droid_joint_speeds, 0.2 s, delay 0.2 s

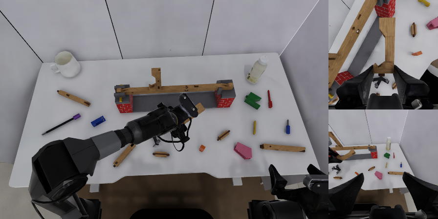R joints 10 0 -28 -6 63 6, 103 -312 249, 86 3 -51, 2 -100 -2, 100. L joints -54 102 -72 18 41 -7, 289 -3 137, 37 -20 -91, -80 -57 -20, 48. Camera -5 23 834, 44 2 -90, 1 -100 -2

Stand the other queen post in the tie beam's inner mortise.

[0.00, 0.00, 0.00, 0.00, 0.00, 0.00, 0.00, -0.08, -0.28, 0.11, 0.31, -0.11, -0.09, 0.96]
